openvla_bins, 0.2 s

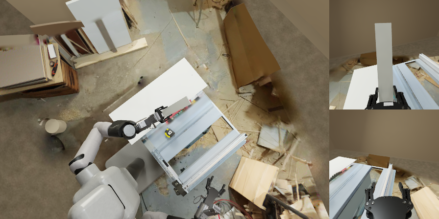R 305 419 941, 57 -74 36, 81 58 -8, 70. L 17 13 961, 76 -39 51, 47 88 -3, 46. Camera 1201, 0 -14 -99

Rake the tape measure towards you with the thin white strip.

128 128 128 128 128 128 255 120 115 136 121 115 132 0
